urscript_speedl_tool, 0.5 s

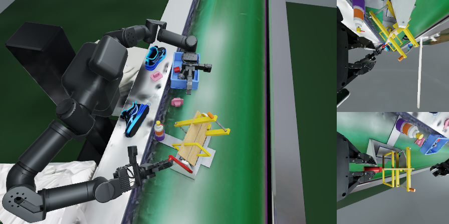R 1 970 300, 77 47 44, 61 -74 -29, 22. L 106 882 668, -9 0 -100, 0 -100 0, 41. Camera 1197, -1 86 52, 100 1 0

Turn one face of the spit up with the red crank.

speedl(in_tool([0.005, 0.037, -0.016, -0.06, 0.00, -0.02]), a=5) # right
rq_move(255) # right
speedl(in_tool([0.000, 0.000, 0.000, 0.00, 0.00, 0.00]), a=5) # left
rq_move(161) # left
